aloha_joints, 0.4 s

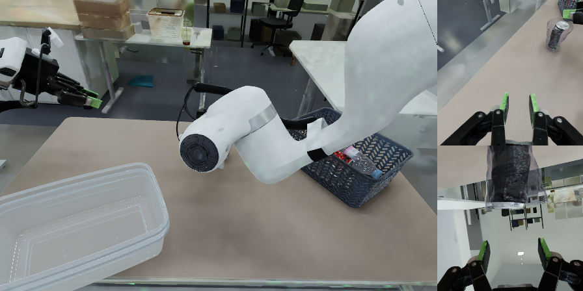R joints 25 11 29 -124 -96 117 -45, 533 -24 174, 92 -20 -34, 23 97 5, 72. L joints -60 -51 63 -151 -2 154 68, 502 336 220, 42 -68 -60, -85 -52 0, 34. Camera -88 35 552, 78 -5 -62, -2 -100 6
[-1.042, -0.882, 1.099, -2.628, -0.041, 2.695, 1.185, 0.39, 0.430, 0.196, 0.509, -2.156, -1.668, 2.036, -0.782, 0.83]

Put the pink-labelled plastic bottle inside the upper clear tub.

[-1.042, -0.882, 1.099, -2.628, -0.041, 2.695, 1.185, 0.39, 0.425, 0.091, 0.515, -2.240, -1.509, 1.962, -0.590, 0.83]
